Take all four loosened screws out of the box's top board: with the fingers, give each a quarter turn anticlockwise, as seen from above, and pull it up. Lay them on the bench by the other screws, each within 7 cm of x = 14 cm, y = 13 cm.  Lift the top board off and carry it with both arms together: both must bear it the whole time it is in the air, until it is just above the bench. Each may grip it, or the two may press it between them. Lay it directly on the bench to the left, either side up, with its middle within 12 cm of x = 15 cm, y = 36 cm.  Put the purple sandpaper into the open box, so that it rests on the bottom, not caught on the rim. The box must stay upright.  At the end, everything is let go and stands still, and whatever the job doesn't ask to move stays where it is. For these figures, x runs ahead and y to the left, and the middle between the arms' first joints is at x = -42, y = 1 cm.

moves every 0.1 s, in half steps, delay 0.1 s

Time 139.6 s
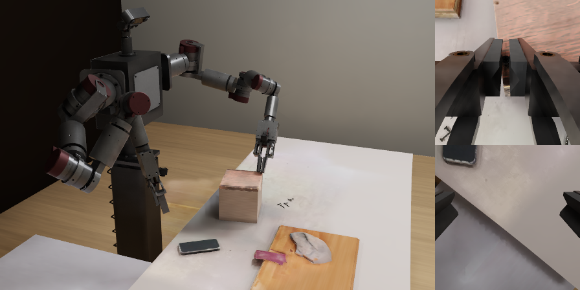C520 R454680589528596490534480408082e404636558 L539688692481578441405500530005e529619802

hold
hold
L503500501500496500496
L503500503500494500496
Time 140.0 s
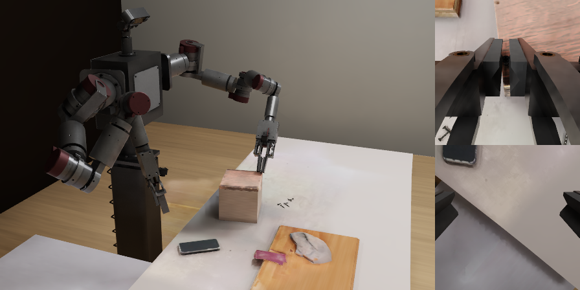C520 R454680589528596490534480408082e404636558 L539688692481579441405499530005e529619802

L504500501500488500496
L504500499500482500496
L503500501499482498496
L503500503499480498496
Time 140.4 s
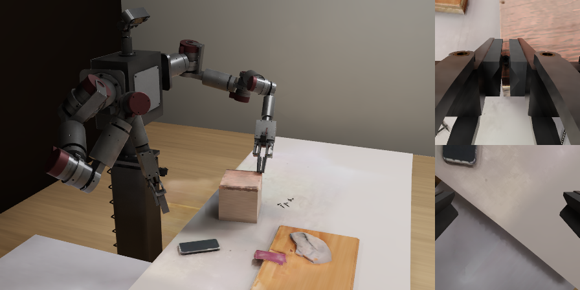C520 R454680589528596490534480408082e404636558 L539688691486579440402499522005e529619805

L505500502499480498496
L504500501499480498496
L502500499499478498496
L503500501499478498496
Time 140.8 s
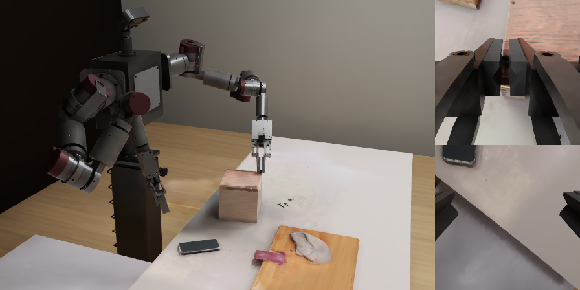C520 R454680589528596490534480408082e404636558 L539688691497579438400499504005e530619809

L503500501499478498496
L503500501500476500496
L500500500500476500496
L497500497499476498496
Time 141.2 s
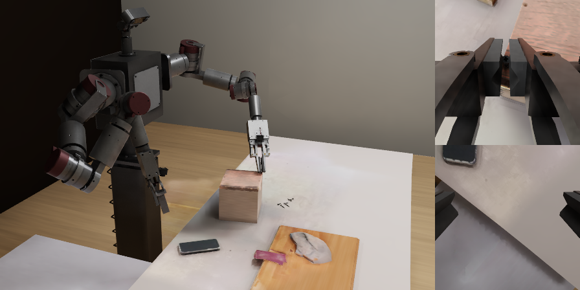C520 R454680589528596490534480408082e404636558 L540688692507579439401499487005e530620810

L497500499499478498496
L497500499500476500496
L497498499500474500496
L497498499499472498496
